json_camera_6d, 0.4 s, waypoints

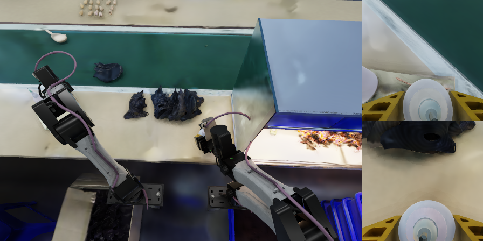R 96 59 836, -31 -33 89, 91 -37 18, 44. L -561 -140 911, -54 -17 82, 69 -65 32, 40. Camera 810, 0 -44 -90
{"right": {"position": [0.096, 0.059, 0.836], "rotation": [-0.273, -0.867, -0.417, 0.911, -0.373, 0.179], "gripper": 0.044}, "left": {"position": [-0.561, -0.140, 0.911], "rotation": [-0.480, -0.739, -0.472, 0.689, -0.651, 0.318], "gripper": 0.040}}

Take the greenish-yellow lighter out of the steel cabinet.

{"right": {"position": [0.096, 0.060, 0.836], "rotation": [-0.266, -0.872, -0.411, 0.912, -0.366, 0.187], "gripper": 0.068}, "left": {"position": [-0.560, -0.139, 0.911], "rotation": [-0.480, -0.739, -0.472, 0.689, -0.651, 0.318], "gripper": 0.068}}
